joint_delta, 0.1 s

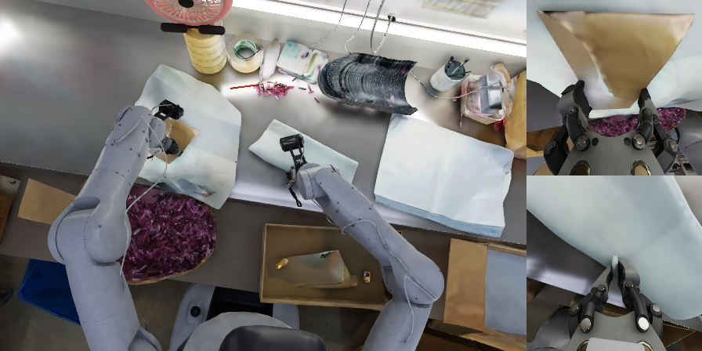R joints 6 -65 -7 -77 3 28 61, 543 -70 38, 31 15 -94, 43 -90 0, 8. L joints 148 69 -102 -58 -57 -18 -50, 544 357 39, 8 -2 -100, -30 -95 0, 86. Camera 300 59 1071, 19 -3 -98, 16 -98 6

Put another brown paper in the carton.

R501500501498500500501492 L500500500500500500500459
